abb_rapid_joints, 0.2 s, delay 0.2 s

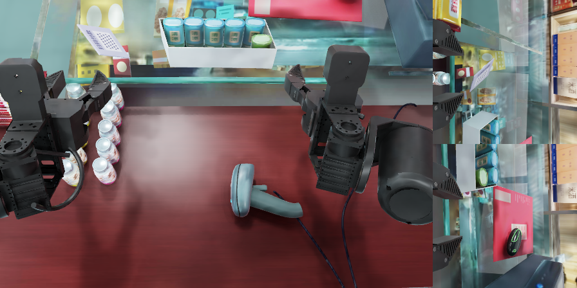R joints -48 -58 57 -126 -98 19 -70, 547 -195 201, 82 -4 -57, -5 -100 -1, 55. L joints 95 106 85 -136 107 8 63, 518 209 230, 82 0 -57, 0 -100 0, 56. Camera 149 2 868, 37 -3 -93, -1 -100 2
T_ROB_R: MoveAbsJ [-48.0,-58.0,57.3,-126.1,-98.1,18.6,-70.0], vmax, fine, tool0;
T_ROB_R: g_MoveTo 54.9;
T_ROB_L: MoveAbsJ [94.9,105.8,85.3,-135.6,107.5,8.1,63.1], vmax, fine, tool0;
T_ROB_L: g_MoveTo 55.7;

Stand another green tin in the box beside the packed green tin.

T_ROB_R: MoveAbsJ [-38.2,-67.8,55.3,-132.6,-94.4,12.4,-66.2], vmax, fine, tool0;
T_ROB_R: g_MoveTo 55.5;
T_ROB_L: g_MoveTo 56.4;
